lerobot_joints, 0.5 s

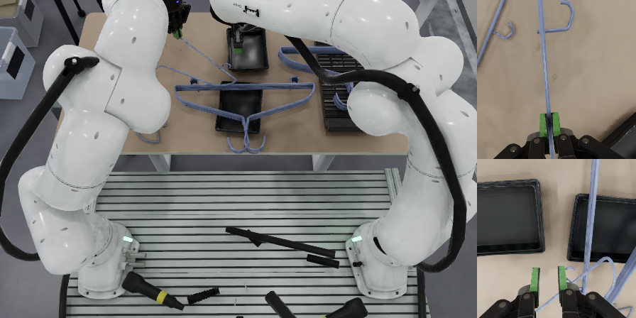R joints 37 26 1 -81 0 107 128, 550 14 155, 0 0 -100, -100 -2 0, 19. L joints -59 39 57 -86 -34 106 -44, 649 215 104, -2 0 -100, 73 -69 -1, 4. Camera -192 7 945, 42 0 -91, 0 -100 0
{"right_j1.pos": 37.3, "right_j2.pos": 26.3, "right_j3.pos": 0.8, "right_j4.pos": -80.8, "right_j5.pos": -0.2, "right_j6.pos": 107.0, "right_j7.pos": 127.8, "right_grip.pos": 24, "left_j1.pos": -59.2, "left_j2.pos": 39.5, "left_j3.pos": 56.8, "left_j4.pos": -86.5, "left_j5.pos": -34.1, "left_j6.pos": 105.9, "left_j7.pos": -44.3, "left_grip.pos": 5}

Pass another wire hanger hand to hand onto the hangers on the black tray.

{"right_j1.pos": 37.2, "right_j2.pos": 26.3, "right_j3.pos": 0.9, "right_j4.pos": -80.8, "right_j5.pos": -0.2, "right_j6.pos": 107.0, "right_j7.pos": 127.8, "right_grip.pos": 24, "left_j1.pos": -70.8, "left_j2.pos": 34.9, "left_j3.pos": 64.3, "left_j4.pos": -97.2, "left_j5.pos": -34.4, "left_j6.pos": 109.3, "left_j7.pos": -65.5, "left_grip.pos": 0}
